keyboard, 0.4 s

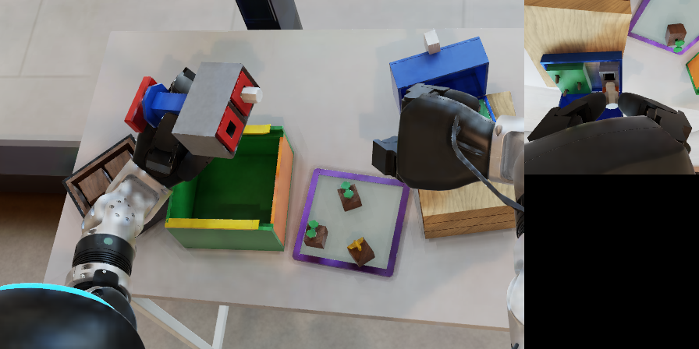R 6 721 369, -7 83 56, -99 1 -13, 13, tips -19 80 126, -19 97 121, -51 43 53. L -235 636 389, 37 -92 -12, 34 1 94, 19, tips 19 69 125, 15 90 124, 47 33 51. Camera 854, -20 88 42, 97 23 0

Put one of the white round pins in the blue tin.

R> x13 L> x19
